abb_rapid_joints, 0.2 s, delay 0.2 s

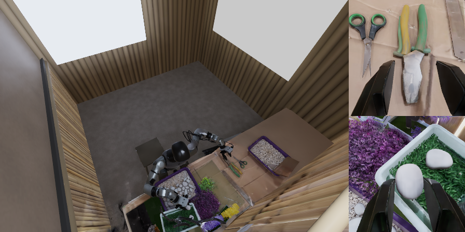R joints -74 -57 20 -13 99 72 -19, 338 -59 155, 60 52 -61, 66 -75 1, 28. L joints 58 51 66 -6 -69 30 -30, 121 447 73, 78 20 -59, 26 -97 2, 46. Camera 456 -201 1433, -55 22 -80, 38 93 0
T_ROB_R: MoveAbsJ [-73.8,-57.3,19.8,-13.4,98.6,71.8,-19.1], vmax, fine, tool0;
T_ROB_R: g_MoveTo 28.4;
T_ROB_L: MoveAbsJ [57.6,51.3,66.1,-5.8,-69.0,29.7,-29.9], vmax, fine, tool0;
T_ROB_L: g_MoveTo 45.8;

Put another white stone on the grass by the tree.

T_ROB_R: MoveAbsJ [-82.3,-50.8,27.0,-1.3,101.3,75.0,-26.1], vmax, fine, tool0;
T_ROB_R: g_MoveTo 17.3;
T_ROB_L: g_MoveTo 45.7;
